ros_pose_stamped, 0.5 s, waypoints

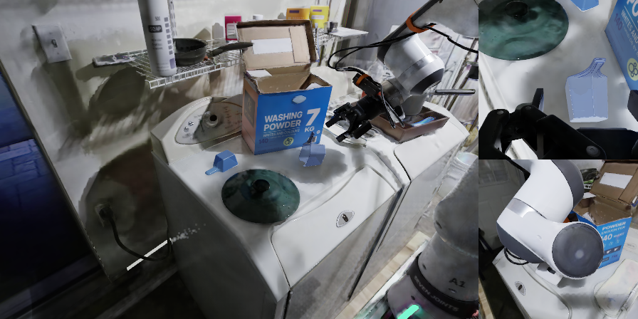R 441 -175 132, 40 66 -64, 87 -48 5, 87. Camera 13 527 558, 66 -49 -57, -60 -80 1
pose: {position: {x: 0.4413, y: -0.1753, z: 0.1323}, orientation: {x: -0.775, y: -0.469, z: -0.376, w: 0.195}}
gripper: {position: 0.0875}

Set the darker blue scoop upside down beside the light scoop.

pose: {position: {x: 0.4573, y: -0.2001, z: 0.0805}, orientation: {x: -0.769, y: -0.453, z: -0.387, w: 0.231}}
gripper: {position: 0.0876}
